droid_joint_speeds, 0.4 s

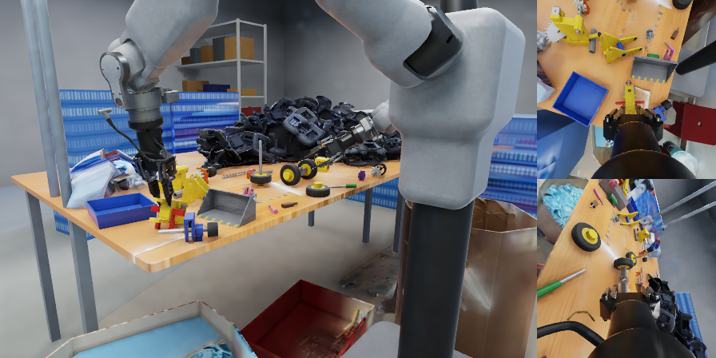R joints -129 -21 62 127 13 -19 11, 469 -127 73, 69 49 -53, 58 6 81, 47. L joints 97 31 -37 -85 -49 9 59, 435 469 67, 4 -17 -98, -95 -31 1, 28. Camera -249 853 295, 67 -71 -23, -73 -68 0

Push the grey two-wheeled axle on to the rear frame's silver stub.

[-0.62, -0.20, 0.01, -0.12, -0.31, -0.27, 0.96, 0.46, 0.00, 0.00, 0.00, 0.00, 0.00, 0.00, 0.00, 1.00]
